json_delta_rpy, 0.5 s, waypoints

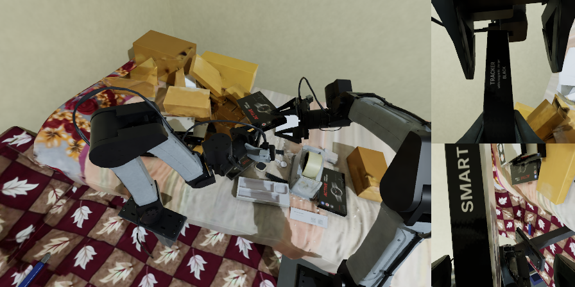R 355 -6 313, -14 92 -36, -8 -37 -93, 81. L 315 43 309, 93 -36 10, -2 -32 -95, 19. Camera -140 9 755, 60 23 -77, 37 -93 1

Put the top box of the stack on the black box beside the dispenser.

{"right": {"position": {"x": -1.7, "y": 1.4, "z": 13.4}, "rotation": {"roll": 1.2, "pitch": -2.4, "yaw": 0.2}, "grip": 0.81}, "left": {"position": {"x": 1.0, "y": -2.0, "z": 3.1}, "rotation": {"roll": -0.3, "pitch": -0.4, "yaw": -0.4}, "grip": 0.00}}
